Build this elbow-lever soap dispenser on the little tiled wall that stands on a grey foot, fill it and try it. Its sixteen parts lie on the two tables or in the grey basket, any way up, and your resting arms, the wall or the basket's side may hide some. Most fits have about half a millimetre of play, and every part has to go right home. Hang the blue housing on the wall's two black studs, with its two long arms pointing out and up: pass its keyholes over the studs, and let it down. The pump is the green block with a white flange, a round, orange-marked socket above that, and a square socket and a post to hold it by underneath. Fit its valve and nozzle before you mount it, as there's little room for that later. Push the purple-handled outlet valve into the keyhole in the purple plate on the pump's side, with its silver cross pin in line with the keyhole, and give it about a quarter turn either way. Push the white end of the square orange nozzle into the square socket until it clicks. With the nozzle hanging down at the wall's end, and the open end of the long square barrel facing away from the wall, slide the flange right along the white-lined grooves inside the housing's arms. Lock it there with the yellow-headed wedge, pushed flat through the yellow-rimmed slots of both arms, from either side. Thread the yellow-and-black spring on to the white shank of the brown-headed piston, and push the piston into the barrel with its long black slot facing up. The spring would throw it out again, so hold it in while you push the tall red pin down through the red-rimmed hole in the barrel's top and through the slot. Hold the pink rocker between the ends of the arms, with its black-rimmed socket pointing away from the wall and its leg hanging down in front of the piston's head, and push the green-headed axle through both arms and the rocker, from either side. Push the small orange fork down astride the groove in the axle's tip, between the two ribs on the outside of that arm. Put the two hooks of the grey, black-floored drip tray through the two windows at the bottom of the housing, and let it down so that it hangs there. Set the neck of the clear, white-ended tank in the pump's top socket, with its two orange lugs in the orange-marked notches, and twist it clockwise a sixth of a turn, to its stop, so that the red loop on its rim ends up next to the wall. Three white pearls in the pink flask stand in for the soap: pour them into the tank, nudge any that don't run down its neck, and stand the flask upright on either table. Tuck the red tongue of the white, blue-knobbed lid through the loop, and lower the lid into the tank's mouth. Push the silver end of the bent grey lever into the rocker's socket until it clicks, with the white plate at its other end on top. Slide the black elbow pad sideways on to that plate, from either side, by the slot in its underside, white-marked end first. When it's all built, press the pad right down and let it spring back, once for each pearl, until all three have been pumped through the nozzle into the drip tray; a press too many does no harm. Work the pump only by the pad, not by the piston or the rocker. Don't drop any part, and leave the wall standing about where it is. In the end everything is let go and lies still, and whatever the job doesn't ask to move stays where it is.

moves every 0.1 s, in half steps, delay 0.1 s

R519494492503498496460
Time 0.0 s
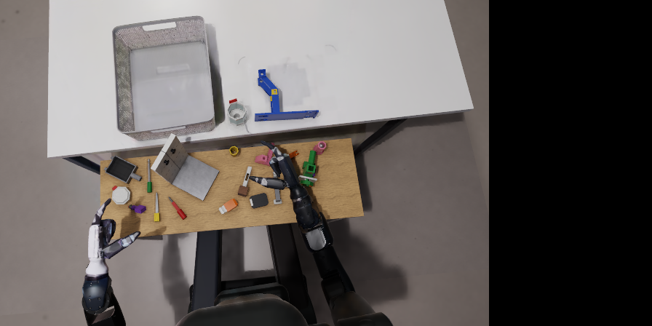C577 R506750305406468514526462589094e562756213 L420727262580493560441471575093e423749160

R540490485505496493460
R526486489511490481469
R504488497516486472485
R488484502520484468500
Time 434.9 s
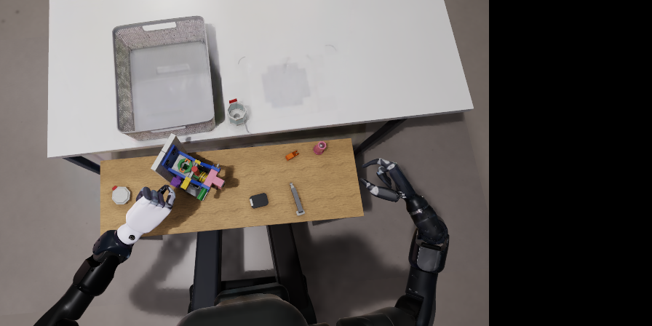C577 R574729292401487509512468594027e603740202 L446726283524535590574433506000e384726192

R468530514492494481500 L477496519486486482500
R476526517497496477500 L473496519488486482500
R471542520494496467500 L465498521483482476500
R478522515495496479500 L476500517488488482500e519522492
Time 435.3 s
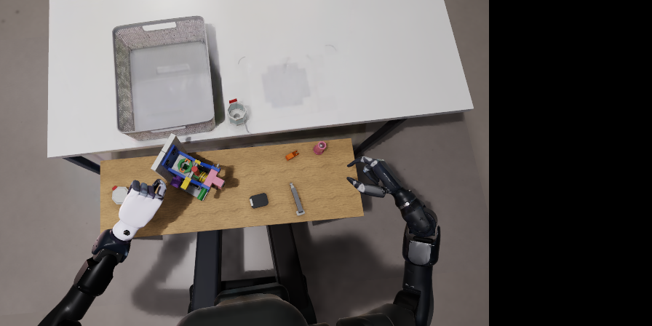C577 R565741294400509503501475597027e603739206 L439725288519542589560423523000e386728191

R483516518499498480500 L476502513488488482500e522526489
R479536523496500467500 L470506516482484471500
R472542525495498463500 L462508515480484469500
R474536527499498464500 L462508513480484469500
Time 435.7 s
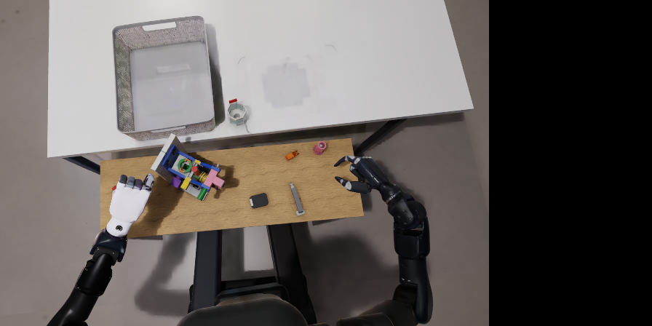C577 R560749297404529500494480598027e603739210 L433724290519547586544417535000e389731189

R478534529501498464500 L462512509480484469500
R478534529501496464500 L465514507480486467500e524524487
R480532530501496464500 L467516504480488467500e526526485
R480530530503496464500 L472516500481490465500
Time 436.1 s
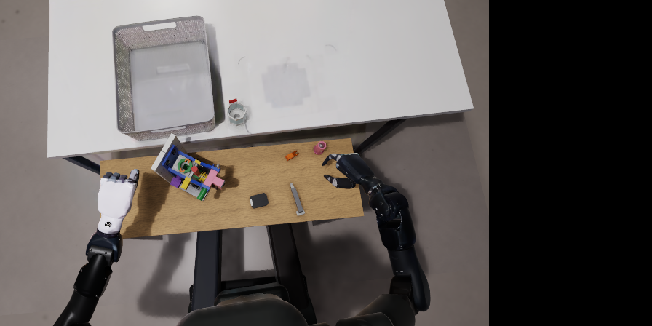C577 R555760300416554496485484598027e602739217 L425726292522554582521416550000e391734187

R480526528503496464500 L474518497481492465500
R478524525503496466500e462514539 L475518495480492467500
R476522527505494466500e455520536 L475518493481492465500
R465524521504492470500 L479516489483494463500e524520483
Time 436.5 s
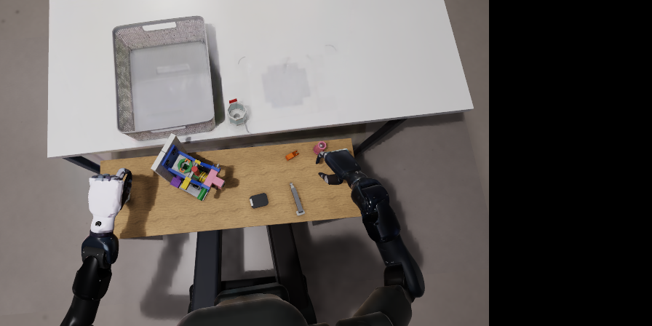C577 R553768304436576494477488597027e598740224 L419729291531558576497421561000e394736185

R463522519504490470500 L484516486485496464500e527522481
R473518523504494468500 L488514482485498462500
R476514525507494467500e443520531 L491514481487500462500
R474510525507492467500e438522526 L491510479489502464500
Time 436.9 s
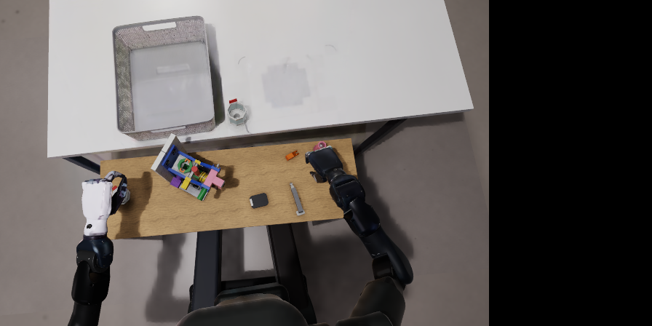C577 R548774307459591493466492594027e591742230 L415731289544555571476431568000e397739181

R460512515504490470500 L491510477489504462500
R460510513504490470500 L494506473489504462500e519512476
R471496522508492469500 L494504469491504462500e522512473
R476492525510492469500e450508524 L498500467495506461500
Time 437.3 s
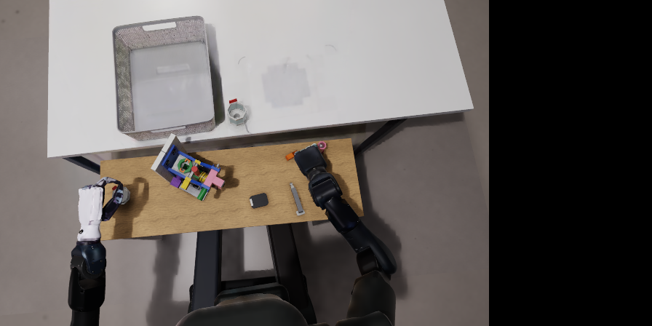C577 R542778308483598494457499590027e582744235 L413732284559545566461444573000e398740176

R474484527512492469500e447510521 L499496464497508461500
R465488518512494471500 L497492461499508462500
R463482517512494471500 L496490457501510462500
R471474522514494472500 L496488453503510462500
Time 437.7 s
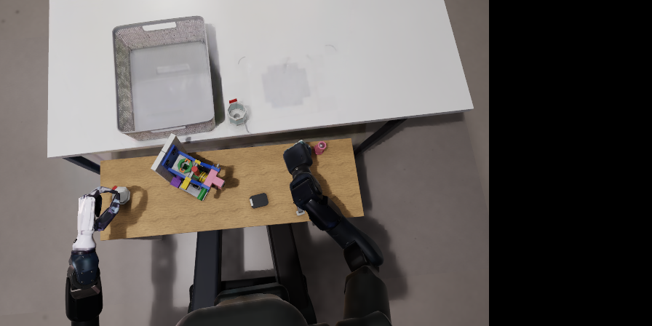C577 R539777311505600502451501587027e576745238 L413729278572529563452455575000e400740171

R472466527518496472500 L495484451505510466500
R475468523515498476500e452506512 L497484451506508471500
R479474517510498483500e455508502 L497488463507506479500
R481496504505500495500 L500492470506506483500
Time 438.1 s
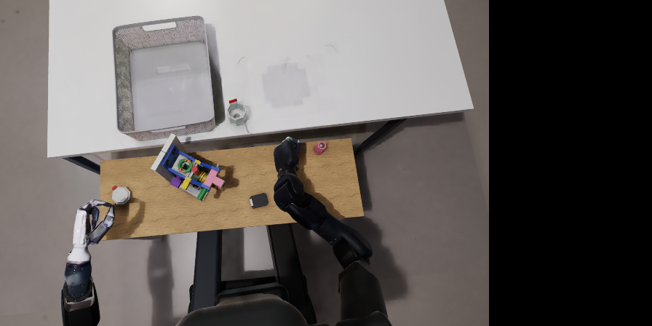C577 R535772315525596514447502585027e569745242 L412725269580509559448463577000e402740164

R490510499 L500490474506506485500
R500512502 L499492476506504489500
R506510501500504498500 L499494480503504490500
R506508501e482512483 L500494484503504492500e521512493
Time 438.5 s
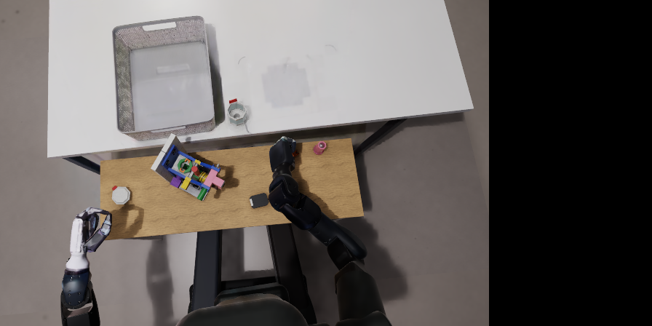C577 R532773316527595516446502584027e565746241 L411723264582499557447465577000e405740161

R506508501e478514481 L500494484503502492500e525514495
R497514494 L500492486505502491500
R497514494 L502494486503502490500
R504506501 L502494488503502494500
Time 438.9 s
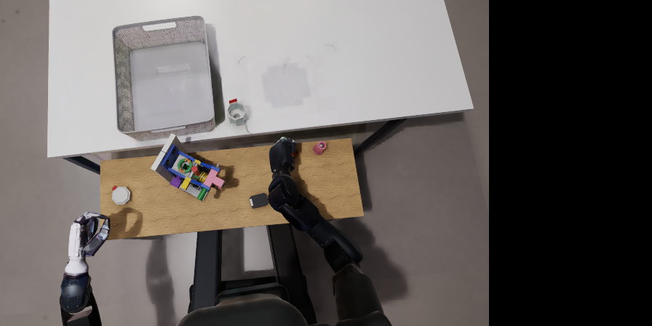C577 R532774316527595516446501584027e564747239 L411722262583495556446466577000e407741160

R506502501 L503498492
R506500501e489506490 L504498497e512508504
R506500501e489506490 L504498499e511510506
R503504496 L504498499
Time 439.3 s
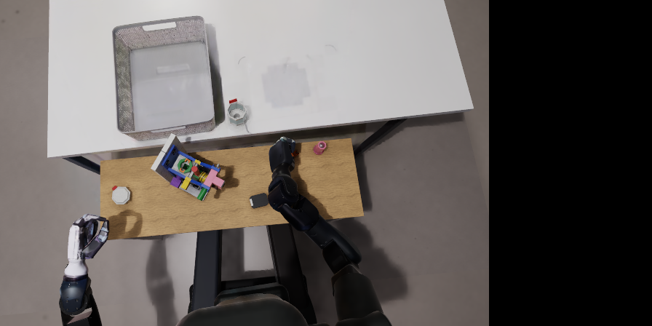C577 R532774317528595516446501584027e563748238 L410722260583494556446467577000e408741159

R503504496 L504498501
R506500499
R506498501
R504500501
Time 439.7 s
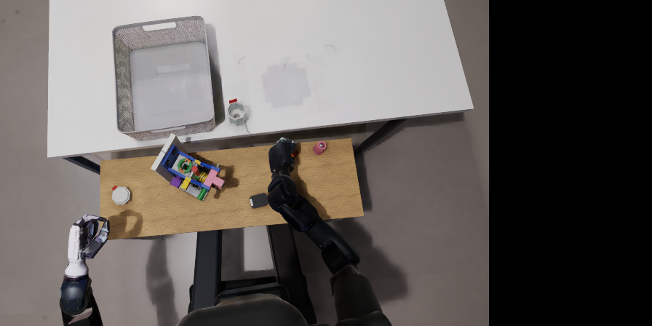C577 R532775316527595515447502585027e562748238 L411722260583493555446466577000e409742159

hold
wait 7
R500512500
R500522498
R501526496
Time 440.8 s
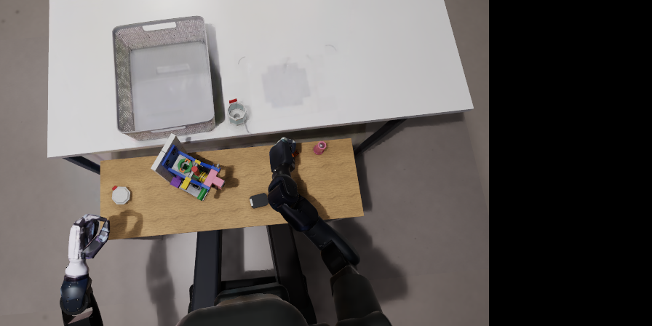C577 R533776316528595515448502585028e562749237 L411722260583493555446466577000e409742159

R501522496
R498516498
R498514500e488508486
R498514500e486508486
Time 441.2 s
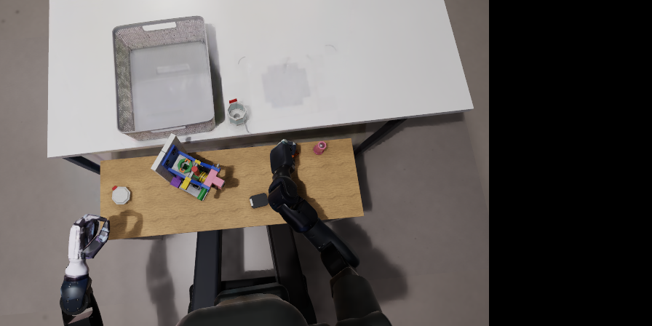C577 R534779316528595516448501585028e561749236 L411722260583493555446466577000e409742159

R493520493
R491520493
R496510497
hold
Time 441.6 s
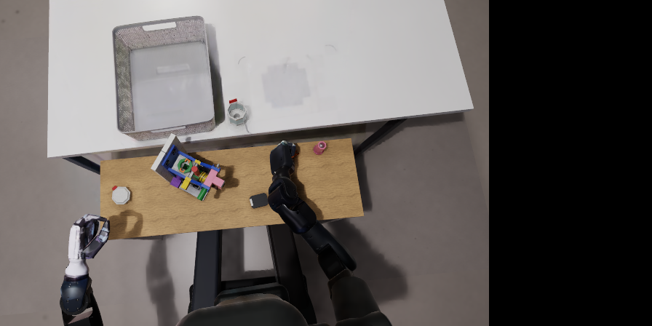C577 R533783316528595515448502585028e560750234 L411722260583493555446466577000e409742159

hold
hold
hold
R498500500502500500469
R498500500502500500469
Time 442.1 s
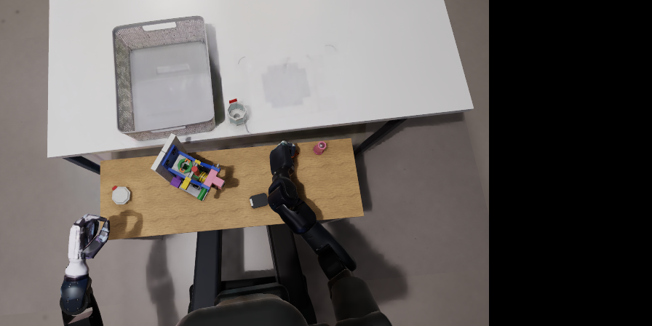C577 R533782316528595516448501585014e560750234 L411722260583493555446466577000e409742159

R500500500500500500491
R500500500500500500491
R500500500500500500491
R498476500
R494452499
R466448512494490511491
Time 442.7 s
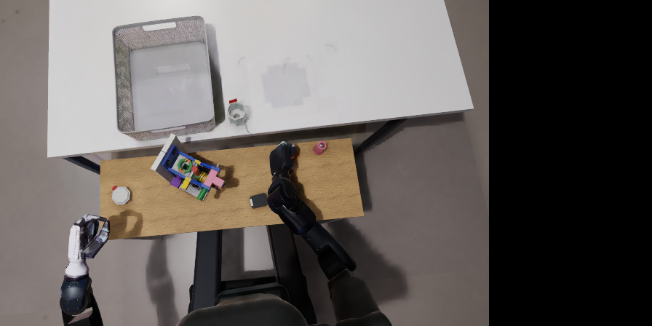C577 R533780314528595514448503585014e560750235 L411722260583493555446466577000e409742159

R442456524489480523491
R460466525496486514491
R461468523494486511491
R445474517485478520491
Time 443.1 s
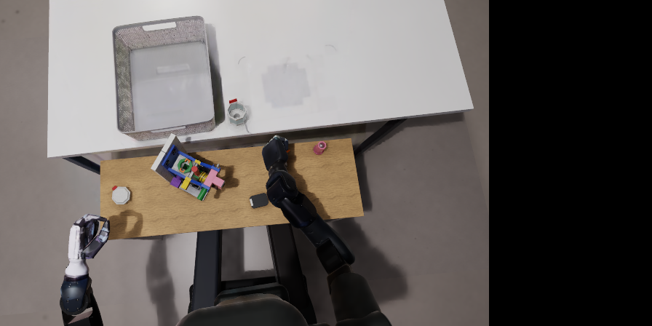C577 R524775316516598509440503580014e559748240 L411722260583493555446466577000e409742159

R439466516483476522491e510464560
R443460517483478520491e515458567
R459450521483482518491
R461446519483484518491
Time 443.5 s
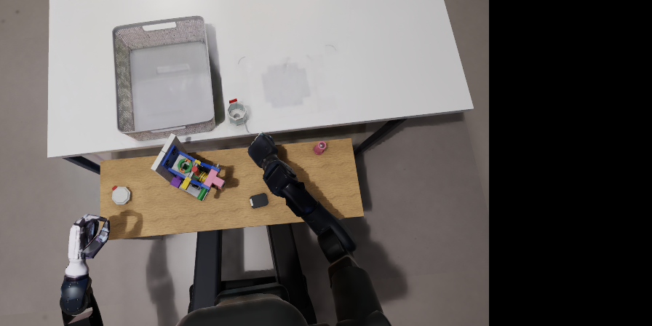C577 R510771316497600492426503567014e559742249 L411722260583493555446466577000e409742159

R453446504481482518491
R450444495477482519491e508448560
R451438491477484519491e514442562
R467426504480490515491
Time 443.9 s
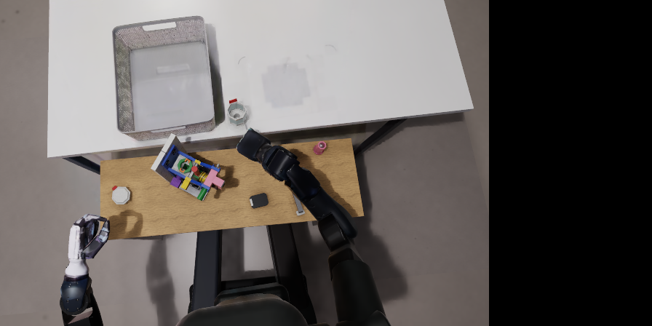C577 R499763311484594471417503556014e558735258 L411722260583493555446466577000e409742159

R467418502478492517491
R455420486475488519491
R450416479475486519491e496440548
R447414475475488519491e500436548
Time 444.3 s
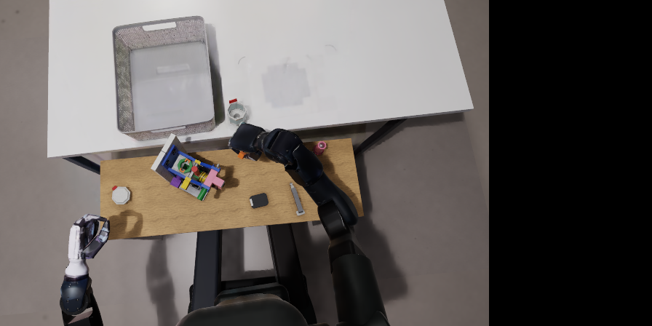C577 R490749306475583450412503548014e556726266 L411722260583493555446466577000e409742159

R461400489477496519491
R465394487475496519491
R461400477474494517491
R457400474472496516491e489438537
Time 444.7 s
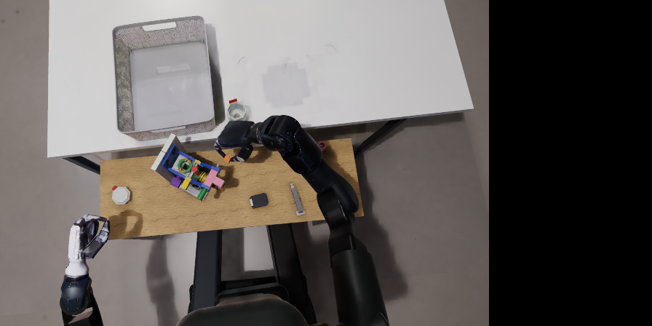C577 R484733302467569435411500546014e555718272 L411722260583493555446466577000e409742159

R464416479478496513491e500440532
R482428498487502510491
R493462505493504507491
R498498502
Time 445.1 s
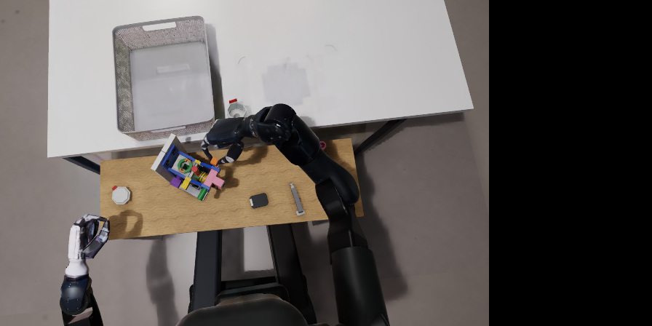C577 R477718298461554425411498545014e553710277 L411722260583493555446466577000e409742159

R500514500e523484507
R500516500e529480508
R509506511
R508498513
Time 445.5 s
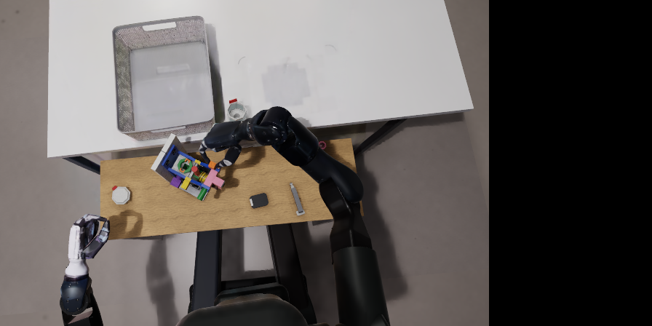C577 R476722296463553424410500544014e555709277 L411722260583493555446466577000e409742159

R503500504
Re511486506
Re509486505
R505492507
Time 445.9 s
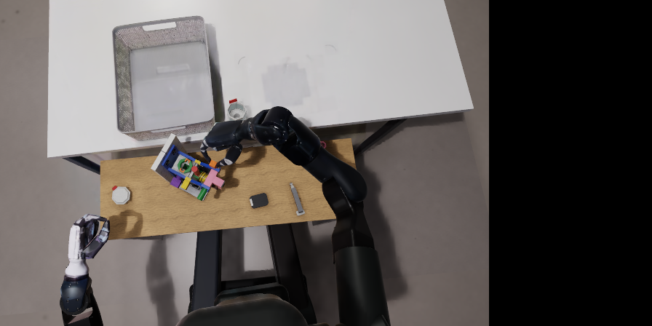C577 R477723297462553424410499544014e557708278 L411722260583493555446466577000e409742159

R503494504
hold
hold
hold
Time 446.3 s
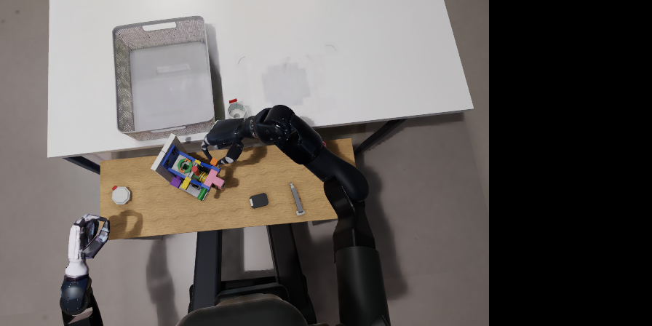C577 R477722298462553425411499545014e557707278 L411722260583493555446466577000e409742159

hold
hold
hold
hold
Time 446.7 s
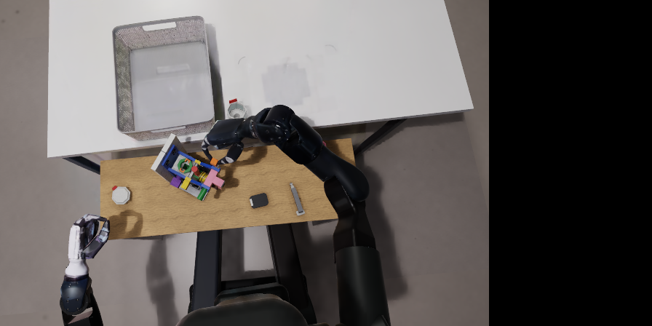C577 R477722298462553425411499545014e557707278 L411722260583493555446466577000e409742159

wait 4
R500506500496500497491
R502512502495500495491
R502516502495502493491
R500512500497502496491e511476510
R498512498e513476508
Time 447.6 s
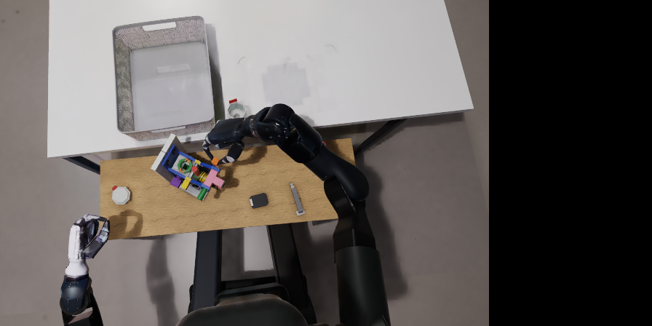C577 R477726296464551422410504544014e558706278 L411722260583493555446466577000e409742159

R504502513
R505500511
R502504502
Re504492503
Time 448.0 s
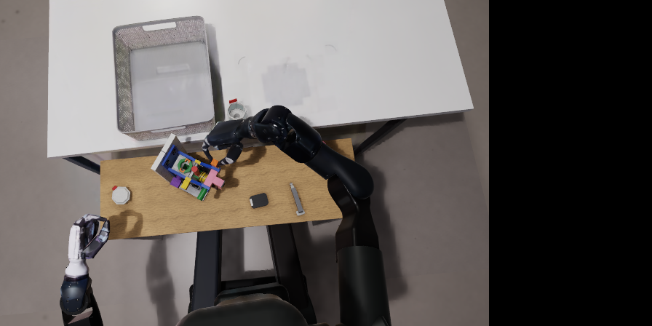C577 R477726298462552423411503546014e559704279 L411722260583493555446466577000e409742159

Re504492503
R501496504
R502496502
R500502500
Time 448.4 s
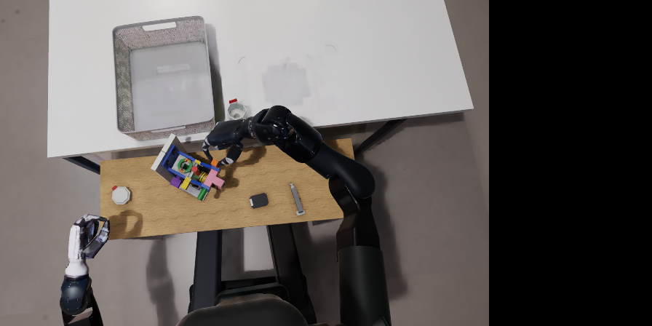C577 R477726298462552423411503546014e560703279 L411722260583493555446466577000e409742159

hold
hold
hold
hold
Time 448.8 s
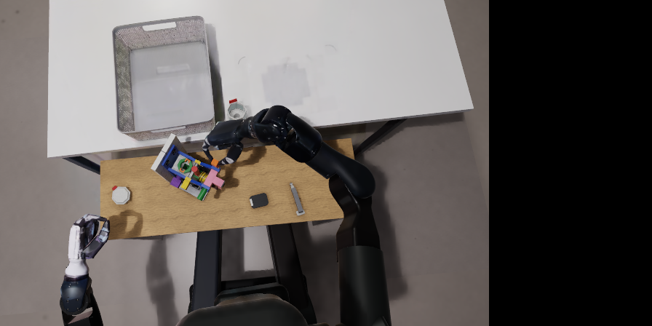C577 R477726298462552423411503546014e560703279 L411722260583493555446466577000e409742159

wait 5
R500504498
R502508498
R503512496
R503514496
R501512494e506494501
R497508492e506490503
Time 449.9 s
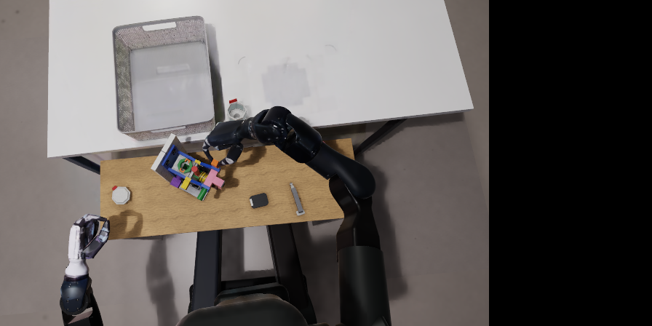C577 R477728298462552423411503546014e560703279 L411722260583493555446466577000e409742159

R501504496
R498504498
R498510500
R500512500
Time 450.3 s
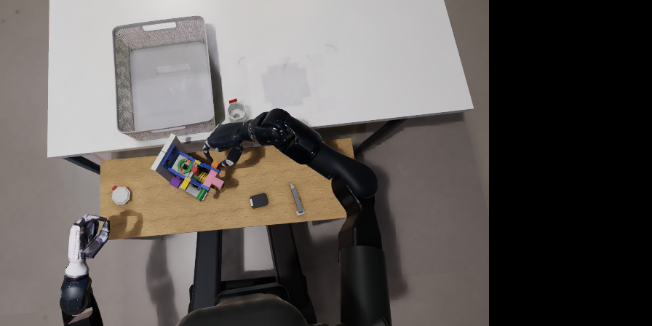C577 R477729297462552424411503546014e561703279 L411722260583493555446466577000e409742159

R500512498
R498514498
R498518498
R499518496
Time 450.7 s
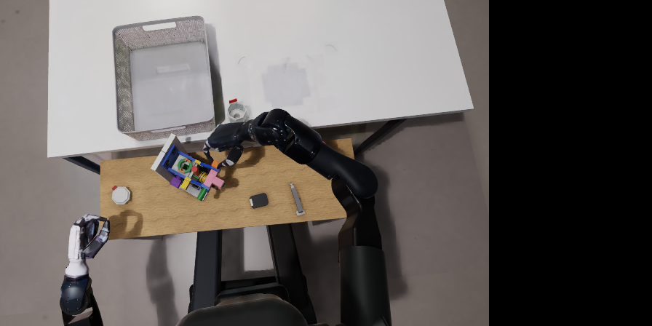C577 R477730298462552424411503546014e561703279 L411722260583493555446466577000e409742159

R499514496
R499510496
R499506496
R499506496
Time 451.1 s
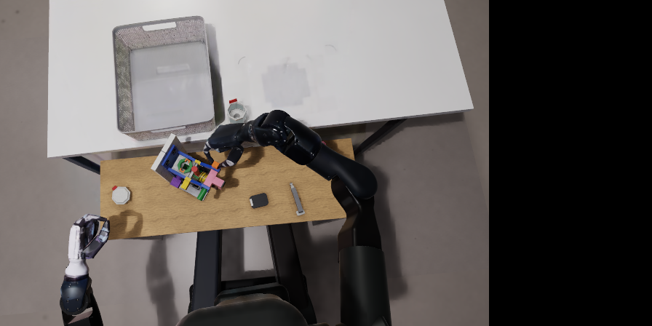C577 R477732298462552424411503546014e561704279 L411722260583493555446466577000e409742159

R499506496
R498504498
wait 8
R500500500500498500522
R500500500500498500522
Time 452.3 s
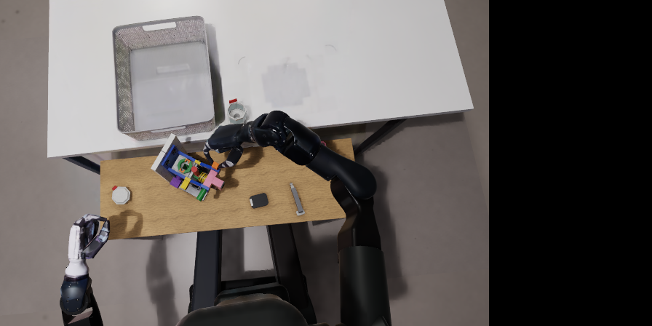C577 R477732297462552424411503546015e561704279 L411722260583493555446466577000e409742159

R500498500500500500511
hold
R504498503
R504500503
hold
R502486502
R502472502
